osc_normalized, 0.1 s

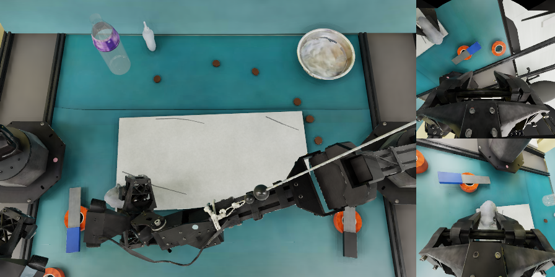R -95 211 47, 36 60 -71, 92 -11 37, 35. L -200 373 143, 0 1 -100, -90 43 1, 61. Camera -172 3 792, 29 1 -96, 0 -100 -1

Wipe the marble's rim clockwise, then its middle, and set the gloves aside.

[0.078, -0.001, -0.011, -0.011, 0.000, -0.006, 1.00, 0.000, 0.000, 0.000, 0.000, 0.000, 0.000, -1.00]
